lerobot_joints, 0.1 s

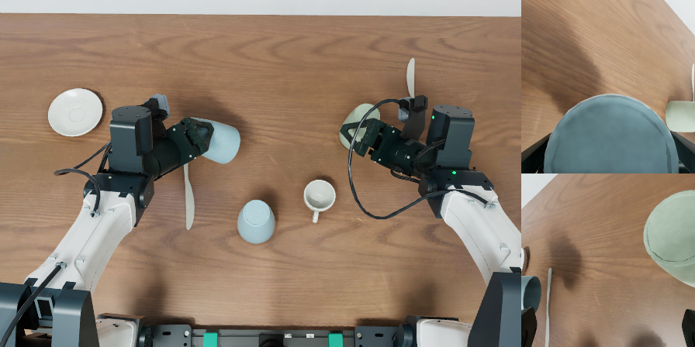R joints -2 85 44 -4 -37 27, 375 -165 137, 59 57 -57, 3 -72 -70, 91. L joints -6 83 43 -1 24 -40, 375 147 135, 64 -47 -60, 12 -72 68, 66. Camera 28 35 899, 34 -1 -94, 0 -100 1
{"right_j1.pos": -2.0, "right_j2.pos": 85.3, "right_j3.pos": 44.4, "right_j4.pos": -3.7, "right_j5.pos": -37.1, "right_j6.pos": 27.0, "right_grip.pos": 100, "left_j1.pos": -6.5, "left_j2.pos": 82.8, "left_j3.pos": 42.7, "left_j4.pos": -1.4, "left_j5.pos": 24.5, "left_j6.pos": -39.7, "left_grip.pos": 72}

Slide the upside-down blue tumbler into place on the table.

{"right_j1.pos": -0.3, "right_j2.pos": 83.7, "right_j3.pos": 47.0, "right_j4.pos": -7.5, "right_j5.pos": -29.5, "right_j6.pos": 19.9, "right_grip.pos": 100, "left_j1.pos": -3.3, "left_j2.pos": 79.7, "left_j3.pos": 43.5, "left_j4.pos": -7.4, "left_j5.pos": 19.9, "left_j6.pos": -29.9, "left_grip.pos": 64}
